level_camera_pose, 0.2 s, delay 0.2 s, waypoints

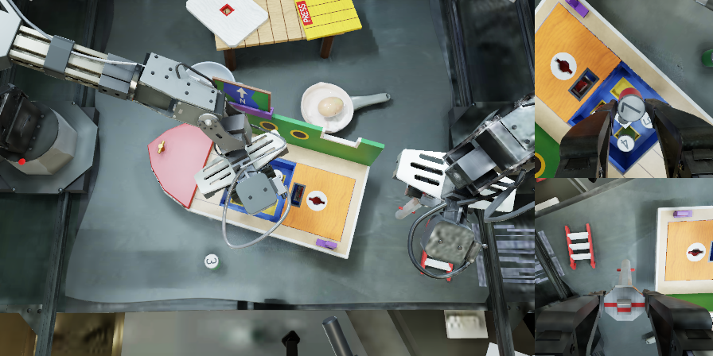R 251 607 159, 0 100 -1, -94 1 33, 38. L -10 697 187, 28 90 -32, -87 10 -49, 26. Camera 825, 1 95 30, 100 -1 0
R563652290500600499406501533038 L497674297528590468413510451026

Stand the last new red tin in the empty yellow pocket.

R563652290500600500405500532028 L501683299516594470412500453016
